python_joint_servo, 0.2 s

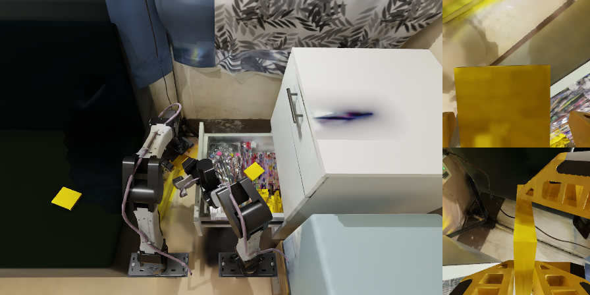R joints 29 100 33 44 -11 -105, 368 79 418, 70 60 -38, 16 38 91, 12. L joints -4 116 93 -65 8 -55, 395 109 411, 4 -13 -99, 78 -62 11, 90. Camera -117 -44 1299, 54 -2 -84, 0 -100 2
right.servo_j([0.503, 1.750, 0.581, 0.767, -0.187, -1.841])
right.gripper.move(0.012)
left.servo_j([-0.074, 2.025, 1.630, -1.127, 0.135, -0.968])
left.gripper.move(0.090)

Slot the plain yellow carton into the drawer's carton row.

right.servo_j([0.467, 1.700, 0.513, 0.778, -0.197, -1.865])
right.gripper.move(0.000)
left.servo_j([-0.068, 2.011, 1.680, -1.183, 0.135, -0.960])
